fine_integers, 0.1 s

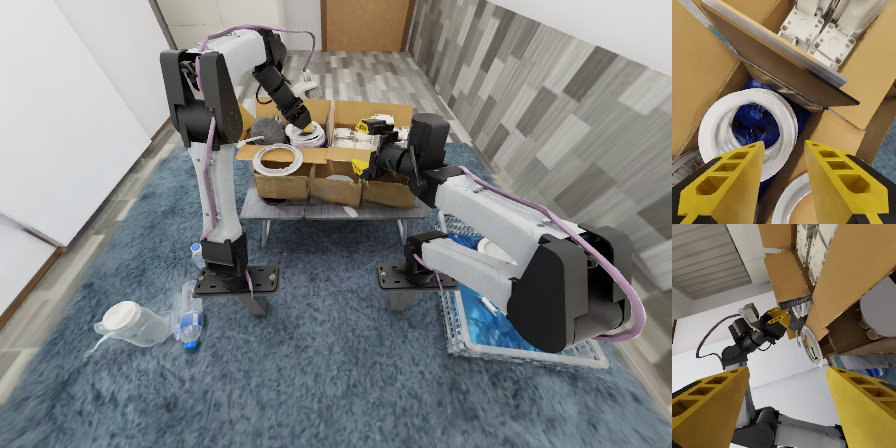R 255 -82 472, 72 67 -17, -28 6 -96, 78. L 429 67 436, 16 -48 -86, -90 -44 8, 39. Camera -248 -3 799, 61 -3 -79, -3 -100 2
25532,-8164,47151,-15156,8878,-4207,7761,42926,6695,43558,23403,-14280,5725,3932

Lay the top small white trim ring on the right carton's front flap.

25333,-7856,48008,-14941,8519,-4312,7757,42910,6586,43149,23483,-14228,5509,3798
